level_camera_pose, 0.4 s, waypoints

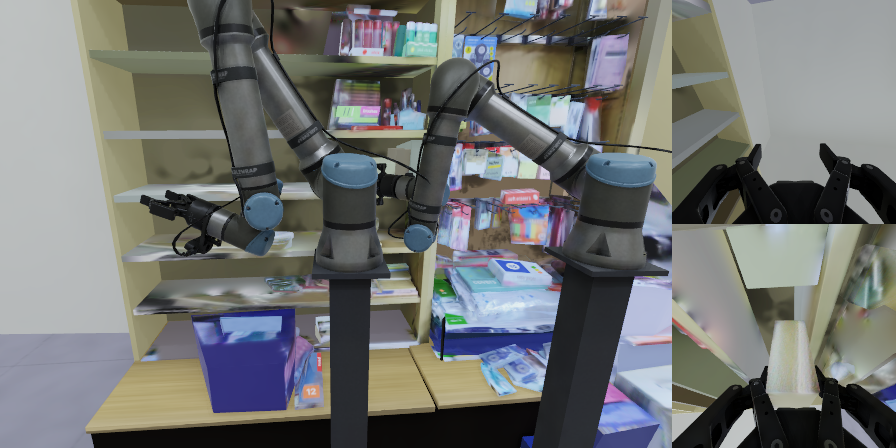R 90 158 1190, -68 0 74, -5 100 -4, 64. L -462 147 845, -93 -33 17, -17 -3 -98, 87. Camera 887, 0 25 97, 100 0 0
R523539547432500574495600496064 L384537461407467517483497402087

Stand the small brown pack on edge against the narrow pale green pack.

R520542560436500577499600499023 L384537461407467517483497402088
